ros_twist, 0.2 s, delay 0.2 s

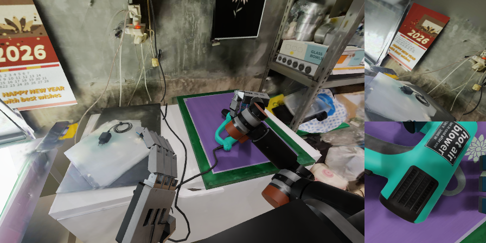R 649 -525 110, -8 14 -99, -26 95 16, 92, tips -100 -48 145, -132 -158 144, -104 -175 142, -77 -193 139. L 413 7 172, 83 51 -22, 38 -23 90, 139, tips -106 38 147, -154 200 130, -124 217 129, -92 230 129. Base. Head -20 38. Camera 122 -20 576, 75 -27 -61, -33 -94 1

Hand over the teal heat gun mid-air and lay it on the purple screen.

right_twist: {linear: {x: -0.003, y: 0.003, z: -0.023}, angular: {x: 0.00, y: 0.01, z: 0.00}}
right_gripper: {position: 0.096}
right_thumb: {thumb_x: 0.000, thumb_y: 0.000, thumb_z: 0.000}
right_index: {index_x: 0.000, index_y: 0.000, index_z: 0.000}
right_middle: {middle_x: 0.000, middle_y: 0.000, middle_z: 0.000}
right_ring: {ring_x: 0.000, ring_y: 0.000, ring_z: 0.000}
left_twist: {linear: {x: 0.000, y: 0.000, z: 0.000}, angular: {x: 0.00, y: 0.00, z: 0.00}}
left_gripper: {position: 0.142}
left_thumb: {thumb_x: 0.000, thumb_y: 0.000, thumb_z: 0.000}
left_index: {index_x: 0.000, index_y: 0.000, index_z: 0.000}
left_middle: {middle_x: 0.000, middle_y: 0.000, middle_z: 0.000}
left_ring: {ring_x: 0.000, ring_y: 0.000, ring_z: 0.000}
cmd_vel: {linear: {x: 0.000, y: 0.000}, angular: {z: 0.00}}
head: {pan: 0.00, tilt: 0.00}
